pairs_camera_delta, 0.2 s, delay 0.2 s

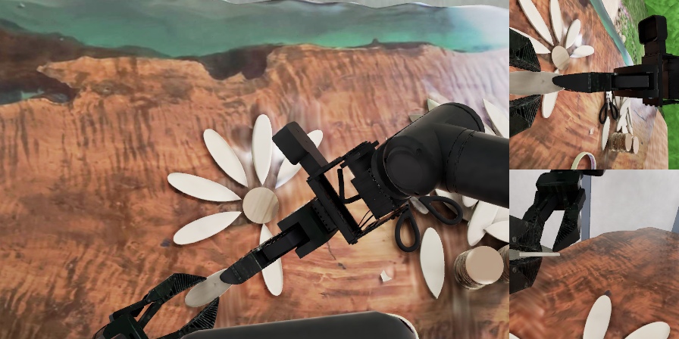R -35 149 1080, -76 53 38, 34 -17 92, 4. L -67 170 1085, 71 -44 54, 55 83 -5, 30. Camera 1187, 0 -16 -99

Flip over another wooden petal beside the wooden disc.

R: position x=+0 y=-1 z=+0 rotation rx=+34.2 ry=-23.8 rz=-17.1 grip=-4 | L: position x=+0 y=+0 z=+0 grip=+30
